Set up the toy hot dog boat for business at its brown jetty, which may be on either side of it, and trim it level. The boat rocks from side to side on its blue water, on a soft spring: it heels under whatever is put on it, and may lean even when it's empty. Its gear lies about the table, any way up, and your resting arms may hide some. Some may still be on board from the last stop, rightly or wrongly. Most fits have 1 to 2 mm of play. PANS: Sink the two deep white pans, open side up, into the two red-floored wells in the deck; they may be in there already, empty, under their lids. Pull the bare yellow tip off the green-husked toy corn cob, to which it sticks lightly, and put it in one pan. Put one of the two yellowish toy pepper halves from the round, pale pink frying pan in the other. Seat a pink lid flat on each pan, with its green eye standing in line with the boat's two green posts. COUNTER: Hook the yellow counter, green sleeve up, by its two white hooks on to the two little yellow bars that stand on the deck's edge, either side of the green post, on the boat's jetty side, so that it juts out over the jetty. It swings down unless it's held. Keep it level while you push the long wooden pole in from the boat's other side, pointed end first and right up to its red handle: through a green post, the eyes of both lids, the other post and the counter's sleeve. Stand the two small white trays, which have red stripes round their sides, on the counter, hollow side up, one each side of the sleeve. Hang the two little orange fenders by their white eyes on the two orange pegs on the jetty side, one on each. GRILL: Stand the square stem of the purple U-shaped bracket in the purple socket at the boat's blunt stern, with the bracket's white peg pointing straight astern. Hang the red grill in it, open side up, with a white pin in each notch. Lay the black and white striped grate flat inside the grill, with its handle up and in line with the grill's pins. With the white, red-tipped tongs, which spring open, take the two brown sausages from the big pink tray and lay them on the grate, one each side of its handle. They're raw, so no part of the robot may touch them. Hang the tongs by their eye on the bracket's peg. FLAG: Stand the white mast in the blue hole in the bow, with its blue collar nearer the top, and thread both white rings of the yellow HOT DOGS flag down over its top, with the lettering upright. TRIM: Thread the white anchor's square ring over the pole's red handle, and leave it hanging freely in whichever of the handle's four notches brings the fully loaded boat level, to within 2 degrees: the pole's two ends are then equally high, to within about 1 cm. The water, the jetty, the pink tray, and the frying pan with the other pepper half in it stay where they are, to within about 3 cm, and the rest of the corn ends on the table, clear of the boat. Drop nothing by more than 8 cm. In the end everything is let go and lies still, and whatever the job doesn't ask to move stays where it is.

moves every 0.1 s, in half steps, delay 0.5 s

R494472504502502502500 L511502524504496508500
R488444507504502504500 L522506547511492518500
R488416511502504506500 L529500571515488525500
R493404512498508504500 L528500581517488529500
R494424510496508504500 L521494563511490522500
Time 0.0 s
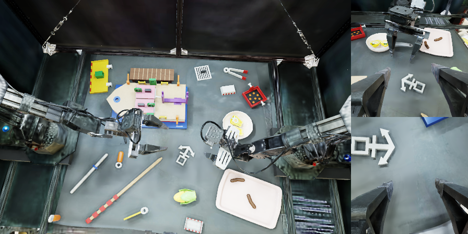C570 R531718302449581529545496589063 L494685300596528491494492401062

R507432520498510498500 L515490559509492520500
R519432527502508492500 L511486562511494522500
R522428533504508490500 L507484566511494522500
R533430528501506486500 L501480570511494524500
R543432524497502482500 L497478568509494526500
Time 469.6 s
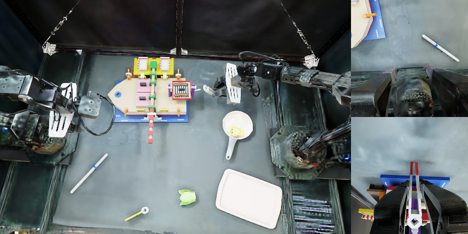C570 R537709353454589505503507400014 L429670309516599499494500400045

R492500502
R492500504500500500490
R492500502
R492500502500500500504
R492500502
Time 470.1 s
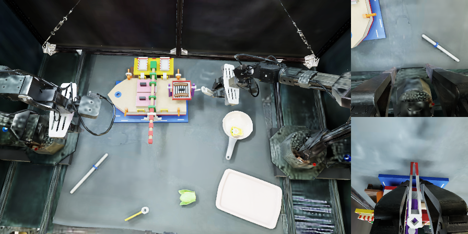C570 R536709353457590506504509400014 L429670309516599499494500400045

R496502500500500500490
hold
R498500498500500500504
hold
R498500500500500500490
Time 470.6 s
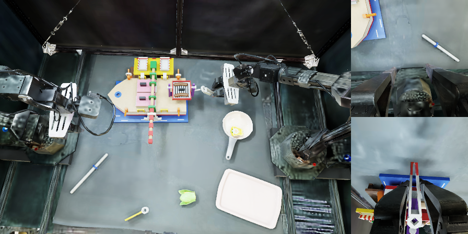C570 R535709353457590507503509400014 L429670309516599499494500400045

hold
R500500502500500500504
R500502498
R498502498500500500490
R494502498
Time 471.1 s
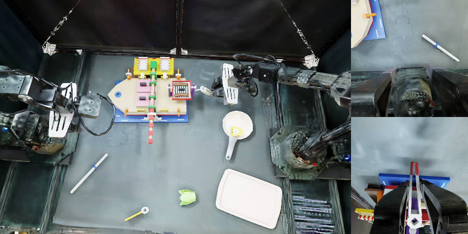C570 R535709353457590506503509400014 L429670309516599499494500400045

R494504498500500500504
R492502498
R492502498500500500490
R492502500
R492504500500500500504
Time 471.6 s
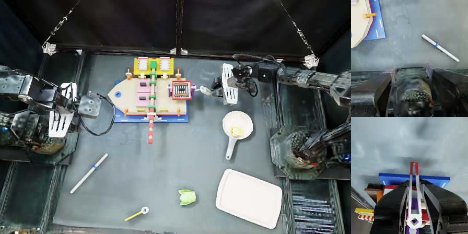C570 R534709353457590506503509400014 L429670309516599499494500400045

R490504502
R488504501500500500490
R490502500
R490502500500500500504
R488504501
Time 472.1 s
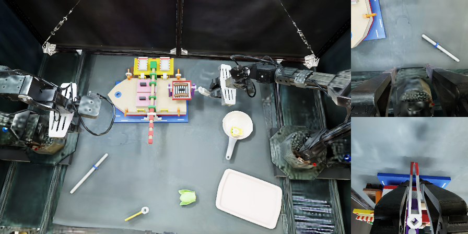C570 R533710353457590506503509400014 L429670309516599499494500400045

R492502498500500500490
R496500498
R498500500500500500504
hold
R500500500500500500490
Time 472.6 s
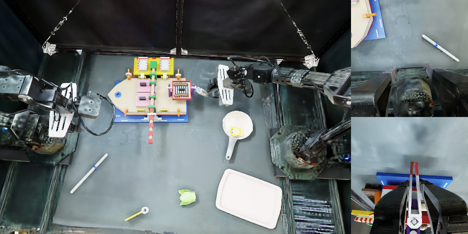C570 R531711353457590506503509400014 L429670309516599499494500400045

hold
R500498502500500500504
R500498502500500500534
R500498500500500500534
R502500500500500500522
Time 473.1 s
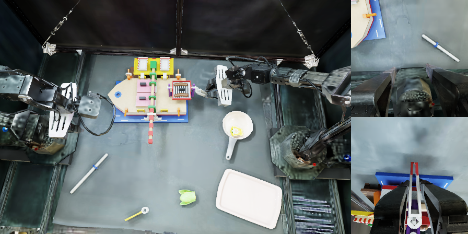C570 R530711353457590506503509400014 L429670309516599499494500400045

R502500500500500500505
hold
hold
hold
R510484498
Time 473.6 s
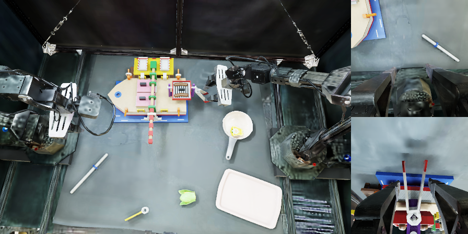C570 R530711353457590506503509400044 L429670309516599499494500400045

R516468497
R528444495
R538428496
R532450499
R520478501
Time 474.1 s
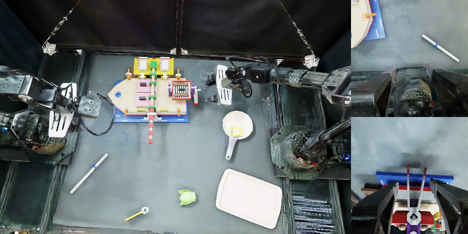C570 R530711353457590506504509400046 L429670309516599499494500400045

R508494502
R506498502
R504498502
R506500502
R504498502
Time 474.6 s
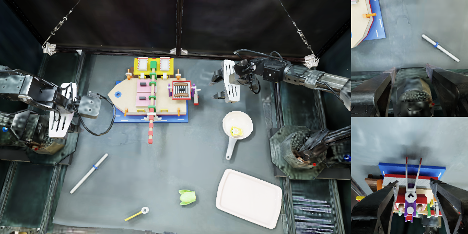C570 R534700352456590506504509400046 L429670309516599499494500400045

hold
hold
hold
hold
R497498486502488498500 L501512480492494506500
R491492470506474496500 L504522458485488513500
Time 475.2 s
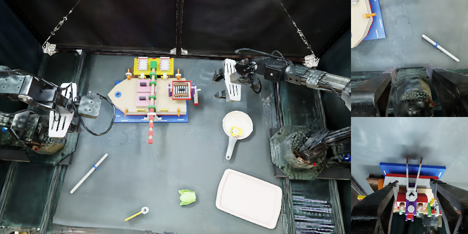C570 R535700352456590506504509400046 L429670309516599499494500400045

R492486464512464495500 L501530436479482519500
R488482459514460497500 L496534424475480523500
R491486470510472500500 L493524444483488517500
R493486468510470498500 L489524444483486519500
R494486464512464495500 L487526435481480525500
R495490470510470498500 L488522449487486521500
R495488470510468498500 L484520447487486523500
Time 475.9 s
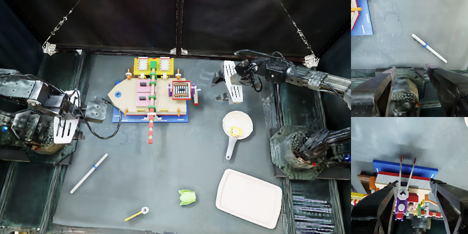C570 R535699348458591504517512402046 L430674301509599491504491400045

R496484466512462497500 L479522437485480527500
R498480458514456497500 L475526427485476533500
R498480456516454497500 L470526423486476535500
R498480458516454497500 L473530433490476535500
R500482458516454497500 L475534443492476536500
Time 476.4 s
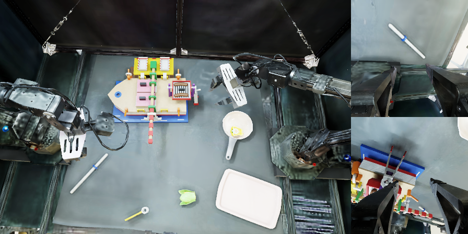C570 R535696342459591501538519409046 L428679289496598479519480404045

R502484460514456497500 L486546465494474536500
R504484460514456495500 L495558482494472538500
R506488464512460495500 L504566508495474532500
R505488470512464497500 L511570528495474526500
R503488474512468497500 L512570537495478522500
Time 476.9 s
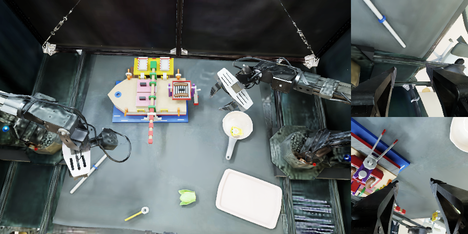C570 R535692334462592498567526430046 L423685273476591467544480412045

R499492480508478500500 L505546526495486516500
R501494480506476500500 L497546528495484514490
R503492480508472500500 L492556534493482516490
R505490476510470498500 L494566542493478520494
R499494480506478498500 L493542528495484514500
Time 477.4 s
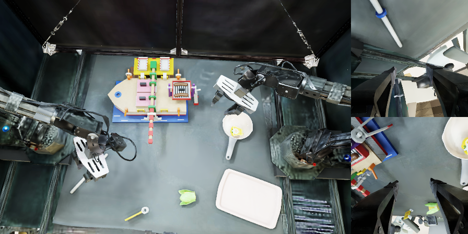C570 R537689328465593496582529451046 L425698273464584459561489422045

R503494476508472498500 L489532521495486512500
R507490472512462497500 L485534519495488512500
R511484467514456497500 L487524517496490510500
R512484465514454497500 L490508508496494506500
R513484467514454497500 L490498498496500502500
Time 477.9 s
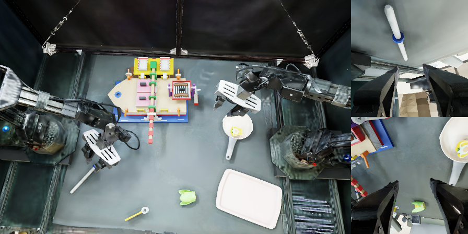C570 R539687324466594496590531468046 L426711281460578451572494431036

R513484469514454499500 L490494494
R515486469514454497500 L490492494
R515486469514454497500 L488494497
R515486471514454497500 L490494498
R517488471514454497500 L490494498
